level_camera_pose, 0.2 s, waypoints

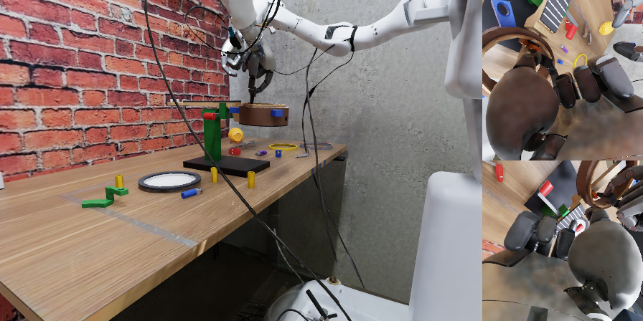R -6 -97 1007, 40 86 -31, 87 -46 -16, 23, tips -63 -146 228, -60 -176 227, -30 -140 134, -6 -137 139, 10 -146 127. L 40 -25 914, -42 87 27, 54 0 84, 11, tips -54 160 214, -54 180 216, -28 153 120, -7 157 116, 12 161 110. Camera 242, 0 22 98, 100 0 0
R498476502540586469587454484023t500500500i500500500m500500500r500500500l500500500 L510494478458587527554500584011t500500500i500500500m500500500r500500500l500500500

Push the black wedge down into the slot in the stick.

R498476502540586469587454484026t501499500 L510495479460587529554497584000
